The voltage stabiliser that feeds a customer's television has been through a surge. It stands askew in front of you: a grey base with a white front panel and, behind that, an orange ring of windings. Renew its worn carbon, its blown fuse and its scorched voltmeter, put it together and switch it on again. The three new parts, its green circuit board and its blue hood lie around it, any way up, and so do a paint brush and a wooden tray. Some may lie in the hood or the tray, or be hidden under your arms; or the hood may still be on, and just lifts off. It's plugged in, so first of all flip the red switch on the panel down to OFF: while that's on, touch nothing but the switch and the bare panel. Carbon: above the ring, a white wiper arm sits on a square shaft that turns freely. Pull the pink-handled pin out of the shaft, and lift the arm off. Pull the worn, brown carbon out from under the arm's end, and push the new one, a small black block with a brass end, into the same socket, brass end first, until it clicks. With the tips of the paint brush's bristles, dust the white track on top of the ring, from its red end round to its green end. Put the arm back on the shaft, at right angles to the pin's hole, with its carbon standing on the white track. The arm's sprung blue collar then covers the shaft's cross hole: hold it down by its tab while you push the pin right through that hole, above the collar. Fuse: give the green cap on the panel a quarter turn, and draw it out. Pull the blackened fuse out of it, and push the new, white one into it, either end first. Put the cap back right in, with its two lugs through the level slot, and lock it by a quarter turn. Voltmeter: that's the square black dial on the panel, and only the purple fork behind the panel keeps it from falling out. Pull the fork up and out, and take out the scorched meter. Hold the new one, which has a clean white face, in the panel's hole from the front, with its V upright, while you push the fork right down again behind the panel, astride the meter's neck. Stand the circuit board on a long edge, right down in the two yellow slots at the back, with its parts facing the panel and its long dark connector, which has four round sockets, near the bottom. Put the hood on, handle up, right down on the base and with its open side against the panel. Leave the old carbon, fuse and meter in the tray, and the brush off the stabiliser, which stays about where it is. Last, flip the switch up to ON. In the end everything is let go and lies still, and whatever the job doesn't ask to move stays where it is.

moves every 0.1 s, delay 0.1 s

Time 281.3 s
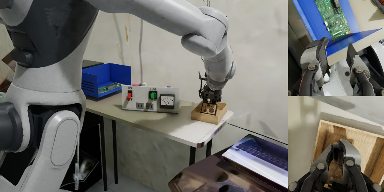C519 R574603523500583556596517476008e541512427 L419562570560579515549479415028e314492525

hold
R501499501501500500514
R500499500500500500513
R500500500500500500510
hold
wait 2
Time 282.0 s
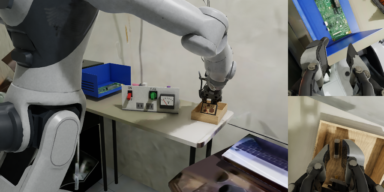C519 R574603523500583556596517476020e542511426 L419562570560579515549479415028e315491527

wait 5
R500488495 L508507503501496501522
R500475490 L517514506502493503522
R501467489 L525518505502493504515
R500466491500501500500 L528520507502492505500
R498470494 L523520507503493506500e523536521
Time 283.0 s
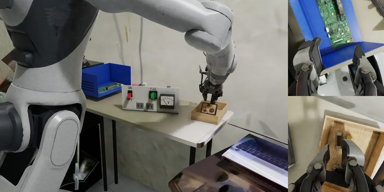C519 R573593519499583556595517476020e543508421 L426568572554581523560483421049e322492538

R488476505499502503500 L529520509503492505500e525565504
R479480514498503505500 L538519509503491503500e533570503
R471481522498502505500 L540517508502491502500
R481487516499500503500 L523509505501495501500
R480488516499500504500 L520510504501496501500
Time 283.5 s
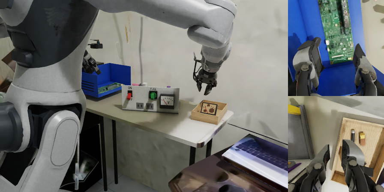C519 R564585524496585553593522472020e544505420 L439577576544583533571491430050e335513543

R477487517497502505500 L520515508502493503500
R469483525498502506500 L527519506502492504500
R478487518500501504500 L519511504501495502500
R479488517499501504500 L515508503501497501500
R476487518497502505500 L511509506501495502500e520517495
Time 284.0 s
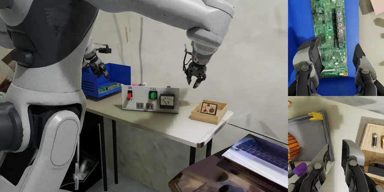C519 R554581531492587549590528466020e544505426 L447583579536584541578497438050e348524544

R469483525498502505500 L514511504501495502500e523520493
R479487517499501503500e502495514 L510507502501496501500
R478488516499501504500e501495515 L504503501
R477487518498502505500
R469484523498502506500 Le502508490
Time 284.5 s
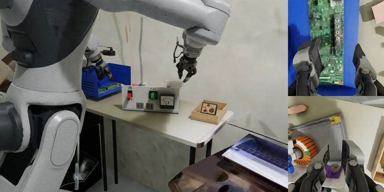C519 R542575540486588546586534461020e544505433 L451586580532584543581499442050e354529542

R479488517498501504500 Le502510488
R480488516498501504500
R480489516498502504500
R477487518499501504500
R481489515499501503500 Le502507490
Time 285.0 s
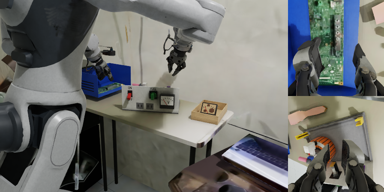C519 R531570548482588543582538457020e543505442 L451586580532584543581499442050e354531539

R488492510499501502500 Le502509488
R490494508499501502500
R492494507499501502500
R491494507499501502500
R493494505 Le502506491
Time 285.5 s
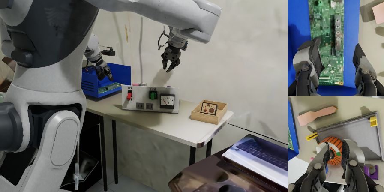C519 R526567552480589542580540454020e542505447 L451586580532584543581499442050e355534536

R494495504500500502500 Le503507489
R494495504
R494496505499500502500
R494496505
R497496503
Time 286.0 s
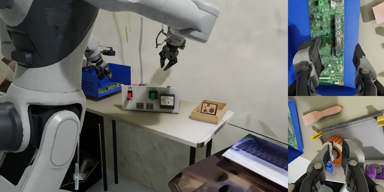C519 R524566554478588541579541454020e541505449 L451586580532584543581499442050e355535534

R499498501 Le502503495
Le502503495
hold
R499498500
R499498500
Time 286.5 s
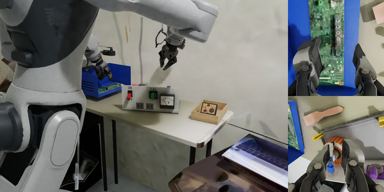C519 R523565554477588541578541454020e541505450 L451586580532584543581499442050e356536533

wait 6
L503509503499501500481
L505517506499501500481
L504516507500500500487
L504512506
L504511504
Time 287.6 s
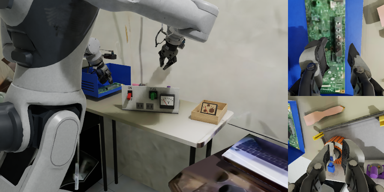C519 R523565554477588541578542454020e541505450 L452592582532585543581499441031e358537532

L504509503
L503506502
L503505503
L503506503
L502504501
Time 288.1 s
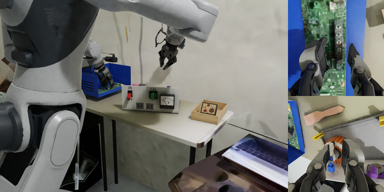C519 R523565554477588541578542454020e541505450 L453596584532585543581499441031e360538531

L503503501
L503505502
L502503501
hold
hold
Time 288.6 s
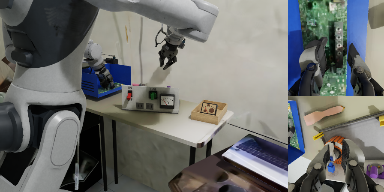C519 R523565554477588541578542454020e541505450 L454598584532585543581499441031e360539531

L502499500500500500469
L502499500500500500469
L501499500500500500481
L500500501500500500487
L500500501500500500487
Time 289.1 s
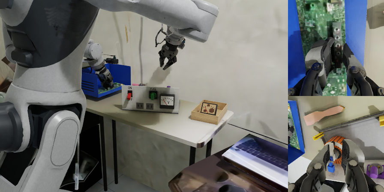C519 R523565554477588541578542454020e541505450 L454598584532585543581499441013e361538531

L500500501500500500487
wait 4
R492497503499501503519 L501494502
R483494507498502506519 L502489503
R482494509498501505512 L504483503
R486495507498500504500 L506480502
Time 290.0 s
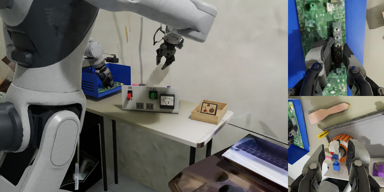C519 R518564556473588539575545452038e540505452 L455595584531585542581499441013e361538533

R489496506498501504500 L509472498
R489496506499501504500 L512465494
R493498504 L511474496
R493498504499500502500 L510474496
R491498504498501503500 L510470493
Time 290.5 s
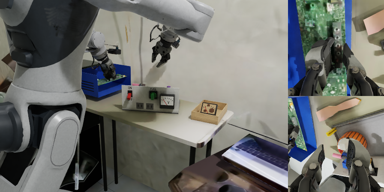C519 R514562558468587538572548450038e539505456 L458584582531586542581500441013e364536537

R493498504 L511473496
R493498504499501502500 L511474496502500499490
R492497504499501503500 L512471492502500500490
R492497504 L512474494503501498490
R493498504499500502500 L516482493509504499490
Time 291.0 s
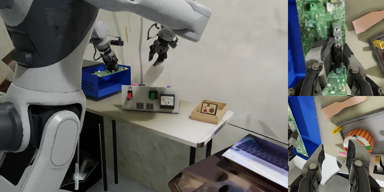C519 R510561560465586536570550449038e537506458 L463570579532584544581500441013e368535541

R491497505498501503500 L519487489514506502490
R488496506499501504500 L523491485516507502490
R488496506499501504500 L521496486517507502490e514511487
R488497505498501504500 L519500487518508502490e512515479
R488498505498500504500 L519503485517507502490
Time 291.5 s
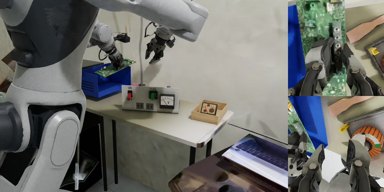C519 R504559562460585535566553446038e536506461 L472567575535569563573522436013e374537539

R488497506499500504500 L518503486517507503490
R489496506499501504500 L519501486517507503490e510512478
R493498504e499494505 L512500492510504501490e506513475
R494499503499501502500e500494505 L509503491507503501490
R497499503499501501500 L509500495510504501490
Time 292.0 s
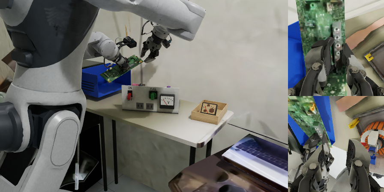C519 R499557564455583533562556445038e534505464 L479568571538554575566541437013e378542530

R495499503 L512500491510505501490e504507481
R496499502 L507500495506502501490e503508479
R497499502499500501500 L504502495504501500490
R497499503 L505500497506502500490
R496499503500500501500 L507499495506502501490
